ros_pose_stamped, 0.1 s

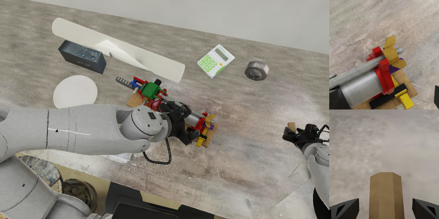R 520 -498 21, 70 8 -71, 12 -99 0, 46. L 376 -49 246, 47 -47 -74, -70 -71 1, 89. Camera 105 -29 965, 38 9 -92, 23 -97 0
right_pose: {position: {x: 0.5199, y: -0.4983, z: 0.0208}, orientation: {x: -0.923, y: -0.053, z: -0.380, w: 0.024}}
right_gripper: {position: 0.0459}
left_pose: {position: {x: 0.3762, y: -0.0494, z: 0.2464}, orientation: {x: 0.865, y: -0.353, z: 0.329, w: 0.139}}
left_gripper: {position: 0.0893}

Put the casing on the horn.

right_pose: {position: {x: 0.5282, y: -0.4979, z: 0.0123}, orientation: {x: -0.923, y: -0.054, z: -0.380, w: 0.023}}
right_gripper: {position: 0.0022}
left_pose: {position: {x: 0.3761, y: -0.0495, z: 0.2464}, orientation: {x: 0.865, y: -0.353, z: 0.329, w: 0.138}}
left_gripper: {position: 0.0895}
